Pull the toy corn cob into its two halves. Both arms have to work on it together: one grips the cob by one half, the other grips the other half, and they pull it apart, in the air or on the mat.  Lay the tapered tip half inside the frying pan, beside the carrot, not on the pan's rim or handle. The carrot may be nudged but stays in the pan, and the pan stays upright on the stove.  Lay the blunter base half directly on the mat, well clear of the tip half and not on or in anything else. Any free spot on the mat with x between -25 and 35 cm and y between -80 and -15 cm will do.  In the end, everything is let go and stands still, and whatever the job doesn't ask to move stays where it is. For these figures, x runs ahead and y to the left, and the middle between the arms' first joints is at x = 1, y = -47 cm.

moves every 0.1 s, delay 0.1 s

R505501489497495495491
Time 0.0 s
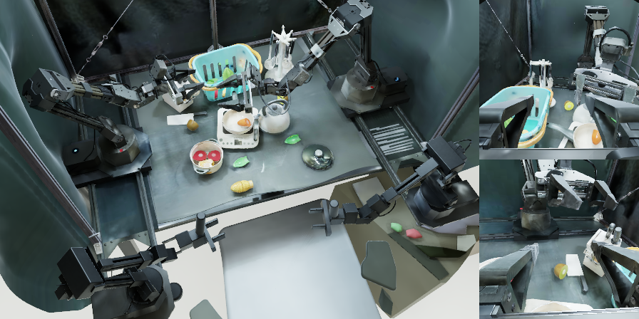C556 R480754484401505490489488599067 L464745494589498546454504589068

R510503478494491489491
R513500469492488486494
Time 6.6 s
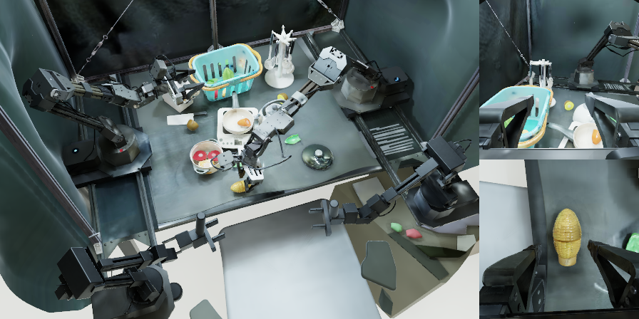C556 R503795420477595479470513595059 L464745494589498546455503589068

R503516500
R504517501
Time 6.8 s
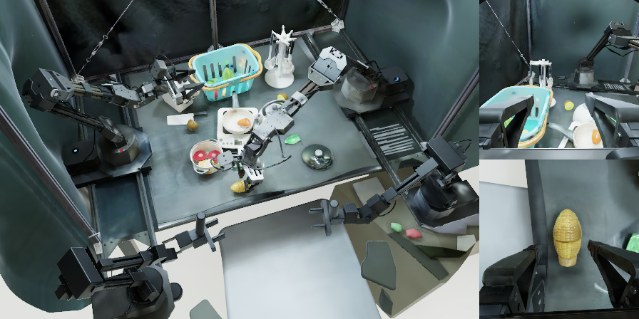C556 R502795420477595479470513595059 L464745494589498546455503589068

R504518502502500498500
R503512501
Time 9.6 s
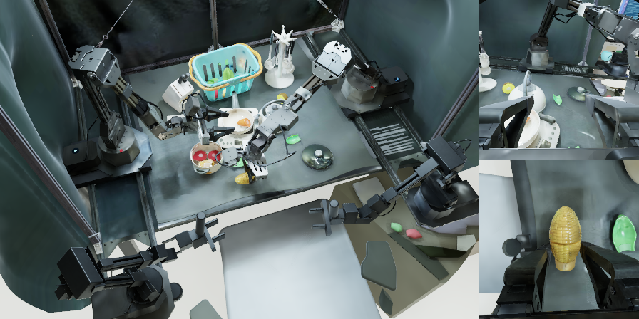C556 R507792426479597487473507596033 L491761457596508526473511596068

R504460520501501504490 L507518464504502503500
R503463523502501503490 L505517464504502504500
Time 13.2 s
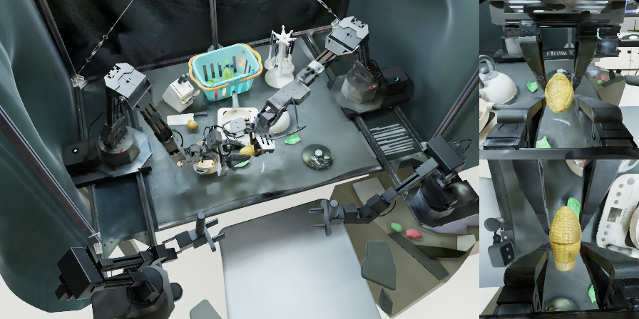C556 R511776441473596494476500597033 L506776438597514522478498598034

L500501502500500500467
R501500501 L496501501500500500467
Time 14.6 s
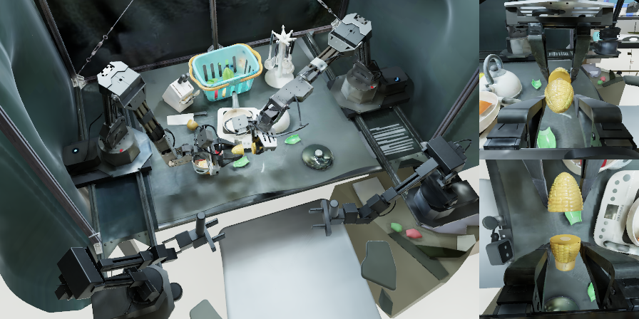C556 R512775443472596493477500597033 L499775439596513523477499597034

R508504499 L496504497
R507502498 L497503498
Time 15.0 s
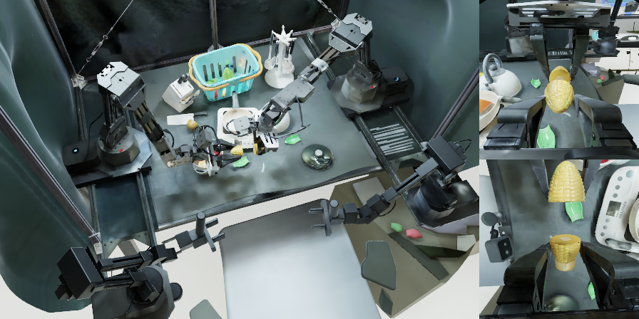C556 R514776443473596494476500597033 L498775438596514522478499597034

L499502500
hold
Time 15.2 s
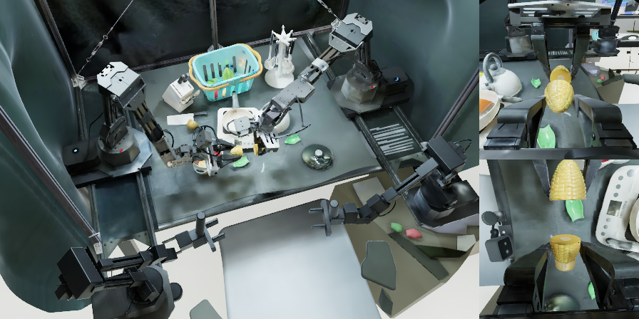C556 R514776442473596494476500597033 L498775438596514522478499597034

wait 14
R512501505500494500490 L499500512497502508490
R524501510500489500490 L498499524494503516490
R531502511499486501490 L498496537493503520490
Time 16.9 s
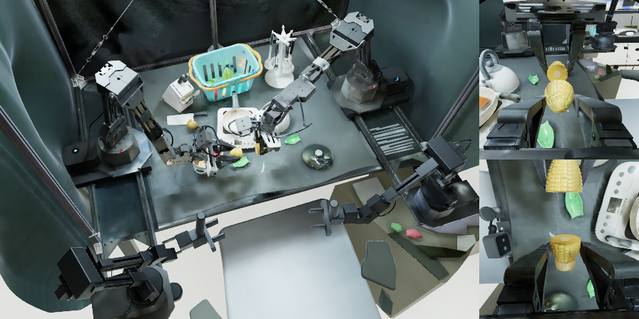C556 R517776444474596493473500596033 L497776438596520520480499598034

R533505511499485501490 L497495541494504521490
R533509511499485501490 L496496539497506521490
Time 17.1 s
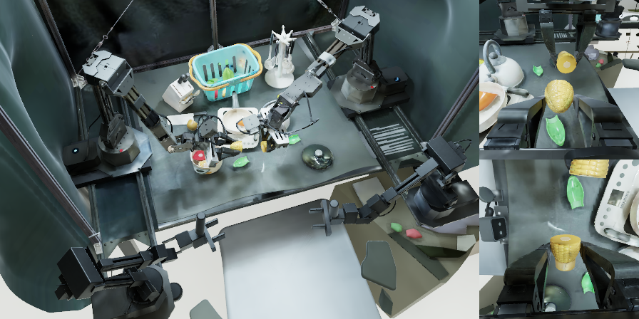C556 R524776447474596489463500593033 L496776446592537516483502598034

R533512511500485501490 L496495539499506522490
R531519509500485500490 L498493537501507521490
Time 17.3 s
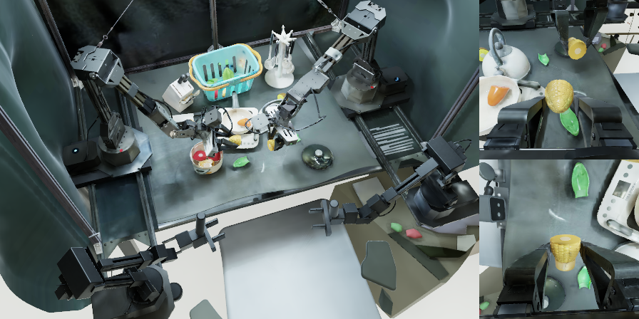C556 R528777448474596487456500590033 L495777452587547513485501599034

R528523508500485500490 L500492534502508520490
R521531505500485500490 L500492534503508520490
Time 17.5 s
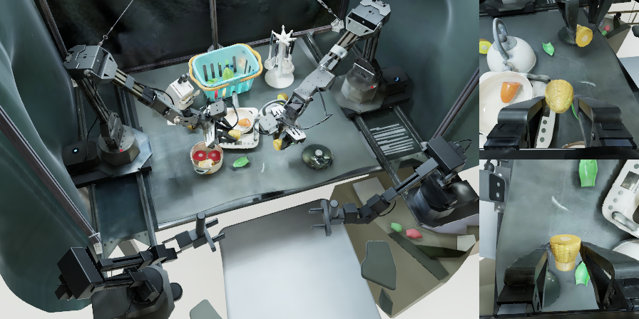C556 R533780450475596485448500585033 L493777457580559509490499599034

R515535501499485500490 L501492533503508520490
R507539497500486500490 L500492532504508520490
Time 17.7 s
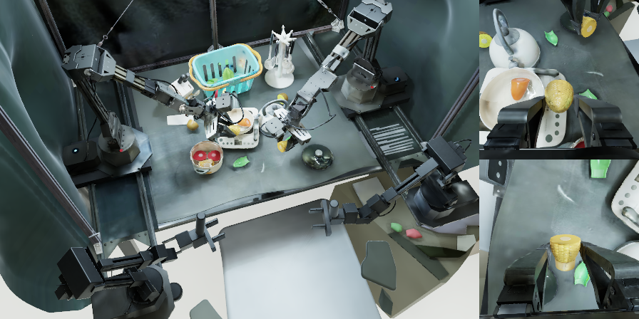C556 R537784451475595482440500580033 L492776463572569506496497600034

R501543496500486500490 L500494531504508520490
R499541497501491499490 L500497529504509520490
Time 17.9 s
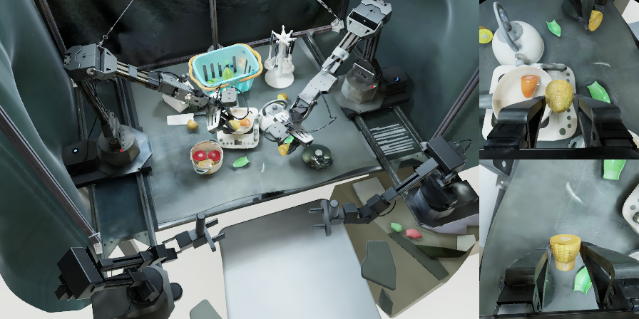C556 R537788449476595478433500574033 L492776468563578503502494600034

R497535498502497498490 L501497529503509520490
R498525502502500498490 L500499527503508521490
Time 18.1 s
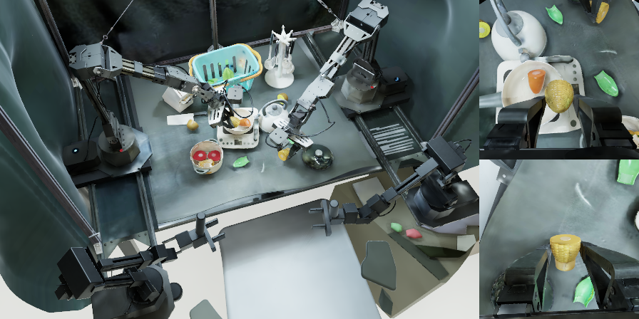C556 R537793448477594477429500570033 L491776472552585501509493599034

R498517502 L500500526503508521490
R499512502 L500502524502508521490
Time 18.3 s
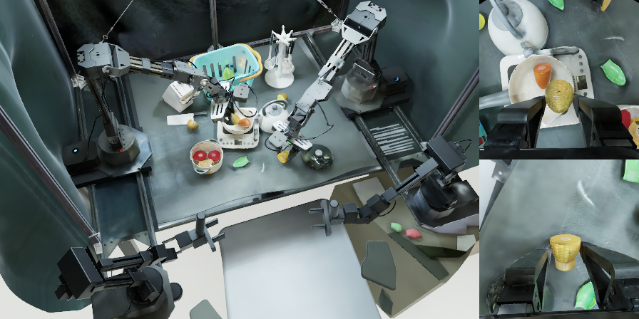C556 R537795448477594477429500570033 L491777476540592500515493599034

R499512503 L500504522502508520490
R499512503 L500510518501505516490
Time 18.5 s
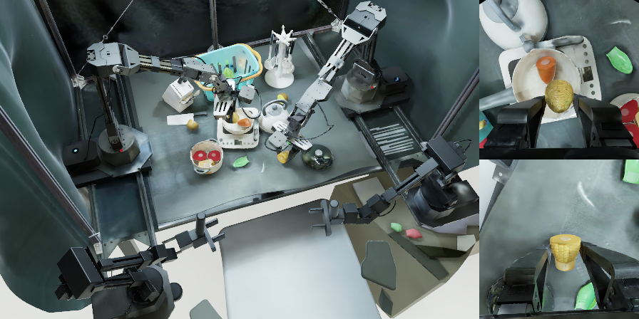C556 R537796448477594477429500570033 L490778479527596499522495598034

R500513504502501498490 L501513514500502511490
R499509504 L503513511499500507490
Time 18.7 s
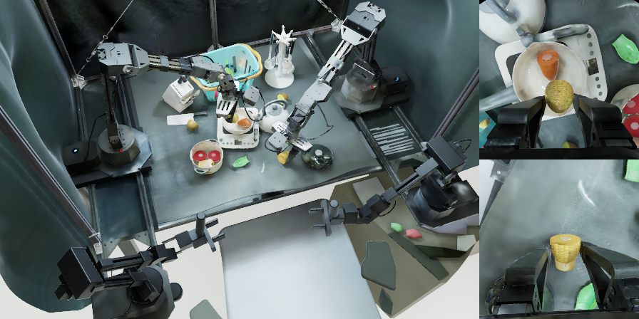C556 R537797448477595477429500570033 L490781481517599498525497597034

R499505502 L503510509499499505490
R499502500 L503506509499499503490
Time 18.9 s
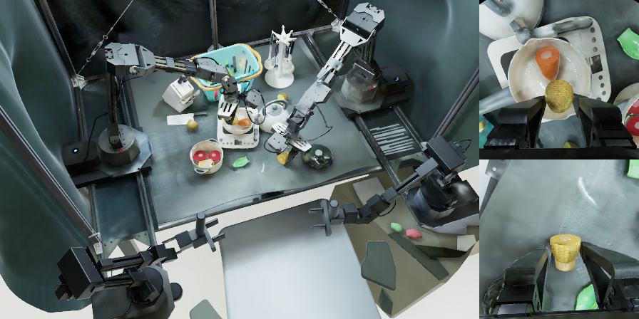C556 R537798448478595478429500570033 L490784482512599497526499597034

R500501500 L504503508500500502490
R499500499 L503499508
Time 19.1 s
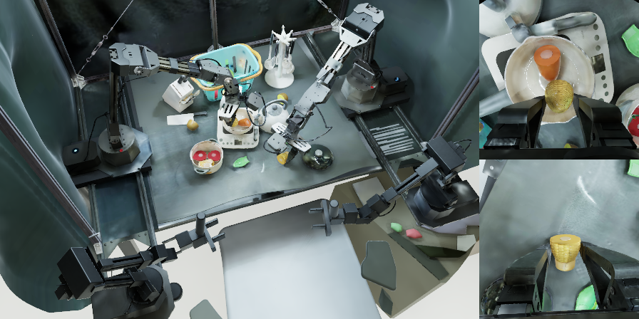C556 R537799449478595478429500570033 L489787482509600497526501597034

L504499507
L504499507
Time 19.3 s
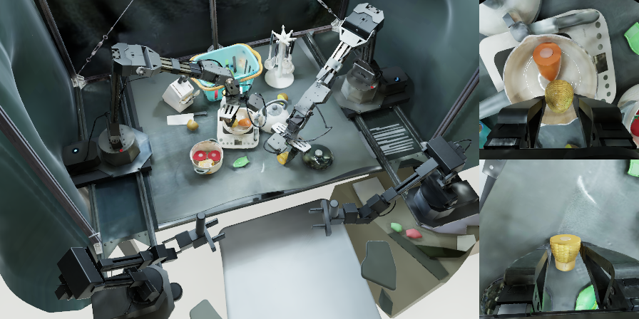C556 R537799449478595478429500570033 L489788482507600497526501596034

L504501507
L503502506
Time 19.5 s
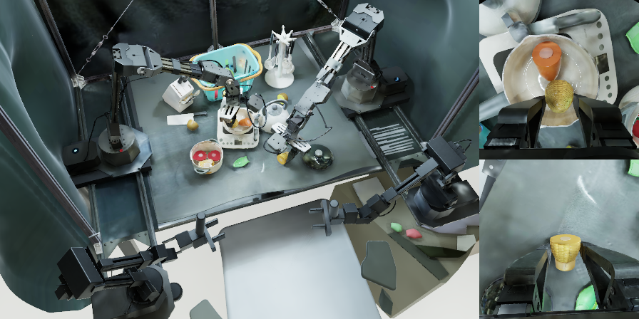C556 R537799449478595478429500570033 L490789482508600497527501596034

L502501505
L501498505
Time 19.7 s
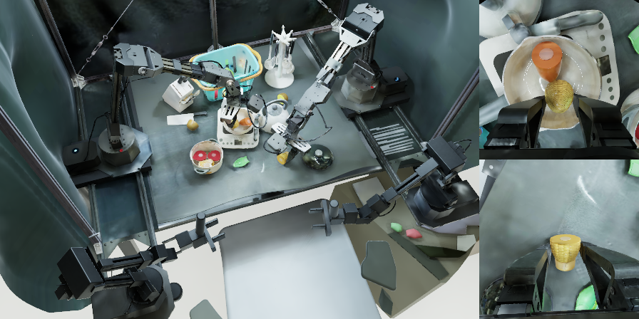C556 R537799449478595478429500570033 L490790483508600497527501596034

L500497505
L500497505
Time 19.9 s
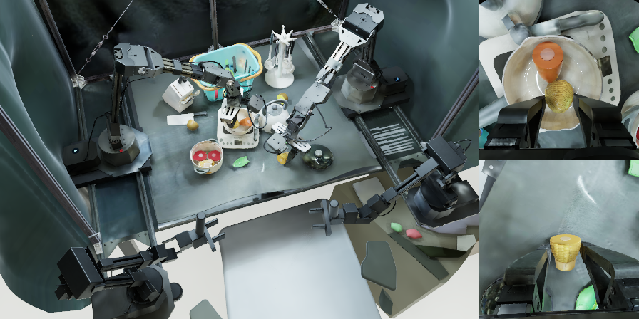C556 R537799449478595478429500570033 L490790483508600497527501596034

L500496505
L500496505
L501496505
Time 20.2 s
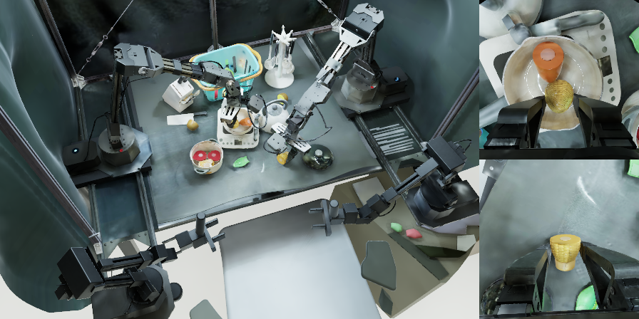C556 R537799448478595478429500570033 L490790483508600497526500596034

L500497503
L501497502
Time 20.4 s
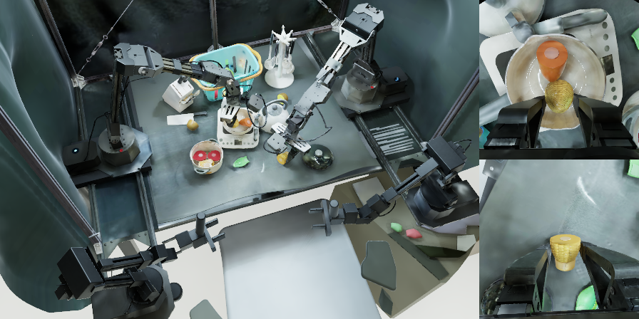C556 R537799448478595478429500570033 L490790484508600497526501597034

L501497501
L502496500
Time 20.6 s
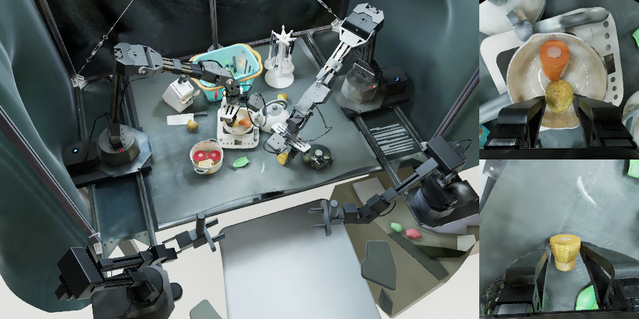C556 R537799448478595478429500571033 L490790484508600497526501597034

L503497500
L501498500
L502497500
L502497500
L502497500
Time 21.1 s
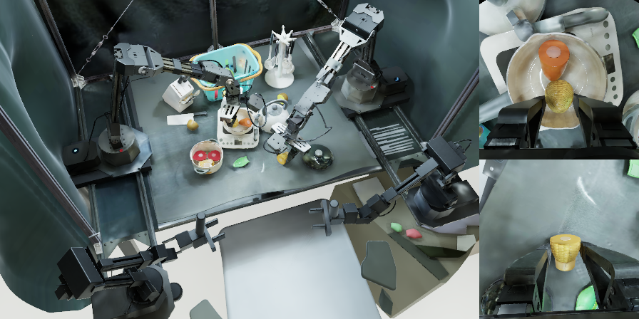C556 R537799448478595478429500571033 L490790484508600497526501597034

hold
hold
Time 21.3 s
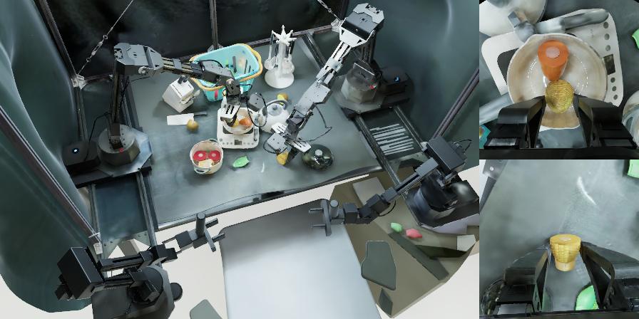C556 R537799448478595478429500571033 L490789484508600497526501597034

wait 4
R500500500500500500523 L500500500500500500516
R500500500500500500523 L500501499500500500516
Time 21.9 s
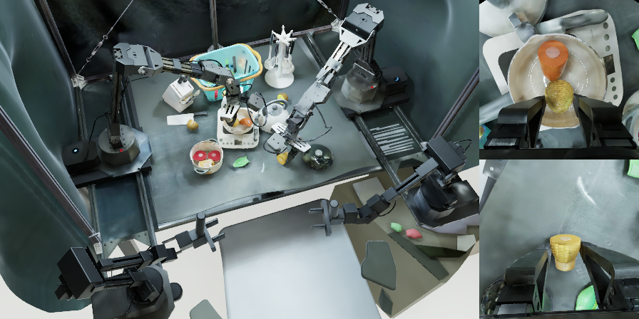C556 R537799448478595478429500571034 L490789484509600497526500597034

R501500500500499500519 L500501500500500500514
hold
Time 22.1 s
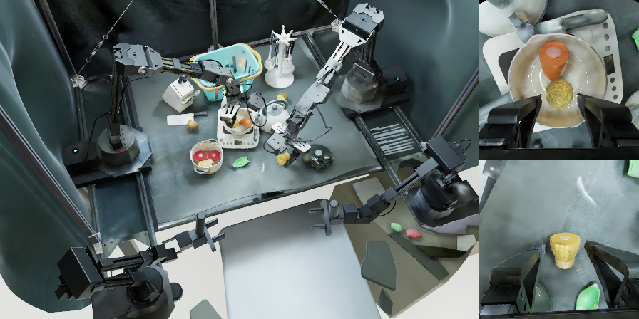C556 R537799448478595478429500571052 L490789484509600497526500597048

hold
hold
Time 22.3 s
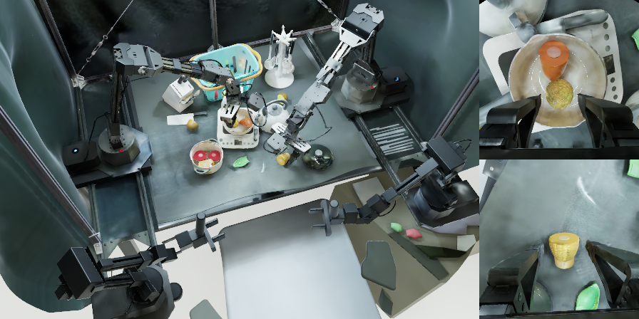C556 R537799448478595478429500570054 L490789484509600497526500597049

hold
hold
hold
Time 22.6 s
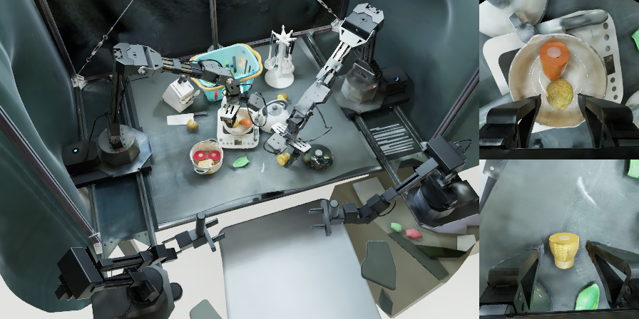C556 R537799448478595478429500570054 L490789484509600497526500597049

R503488504 L497484500
R506477506 L495468501
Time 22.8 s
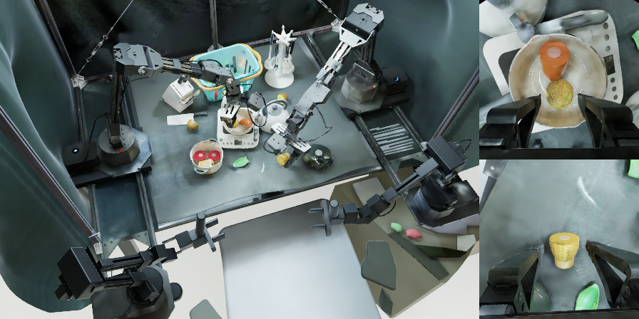C556 R537799448478595478429500570054 L490789484509600497526500597049

R507466508 L490458503
R509462509 L485457505
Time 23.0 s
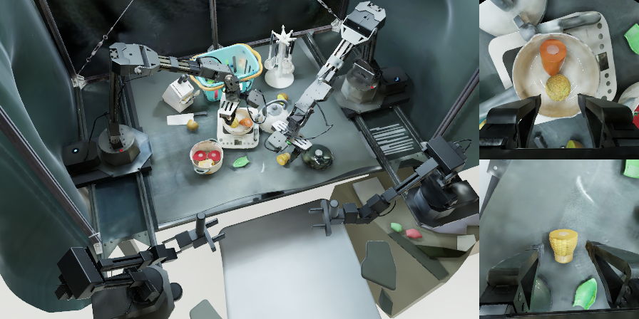C556 R538795449478595478429500570054 L489783484509600497526500597049

R509463510 L477460508
R510463510 L473464510
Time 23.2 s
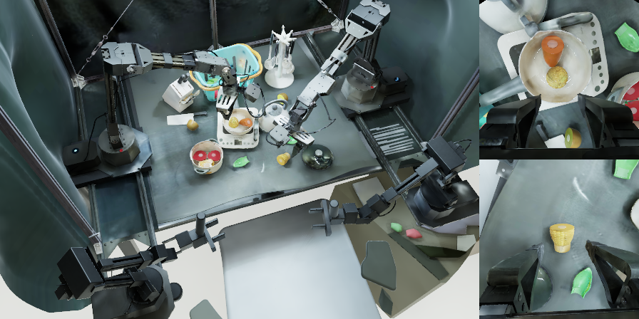C556 R539789450478595478429500570054 L487775484509600497526500596049

R507476507 L480479507
R505487504 L487493504
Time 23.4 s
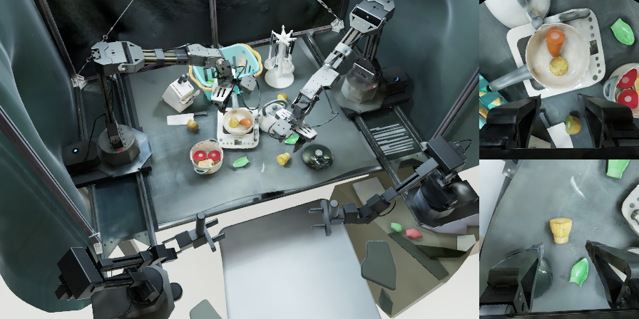C556 R540783452478595478429500570054 L483768486511599498526499597049

R502495502 L494503501
R502497502 L495505500
